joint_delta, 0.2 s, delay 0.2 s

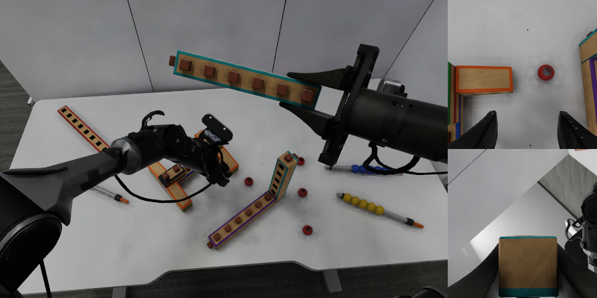R joints 21 58 -60 57 36 70, 260 -97 426, 62 76 -21, -60 27 -75, 31. L joints -32 109 -70 -27 33 41, 331 6 105, 20 -46 -87, -84 -54 9, 45. Camera -3 8 704, 54 -2 -84, -5 -100 -1

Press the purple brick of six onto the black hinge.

R500500500500500500469 L329510452719650163516
